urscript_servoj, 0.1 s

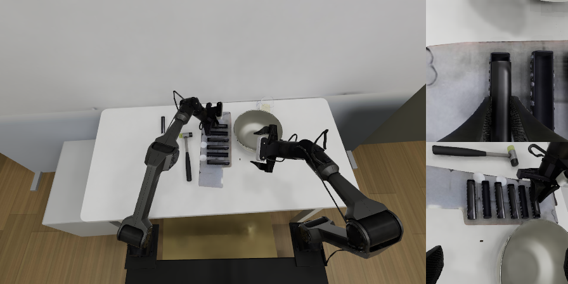R joints 17 72 -45 42 37 -99, 282 -123 220, 44 58 -69, 89 -15 43, 99. L joints -20 154 -138 -30 64 83, 512 11 30, 9 -50 -86, -99 5 -13, 18. Camera -131 38 1007, 49 -1 -87, -3 -100 -1
servoj([0.2981, 1.2614, -0.7939, 0.7344, 0.6464, -1.7354]) # right
rq_move(3) # right
servoj([-0.3441, 2.6953, -2.4071, -0.5249, 1.1214, 1.4529]) # left
rq_move(210) # left

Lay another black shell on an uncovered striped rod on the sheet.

rq_move(0) # right
servoj([-0.3412, 2.6990, -2.4255, -0.5322, 1.1268, 1.4539]) # left
rq_move(219) # left
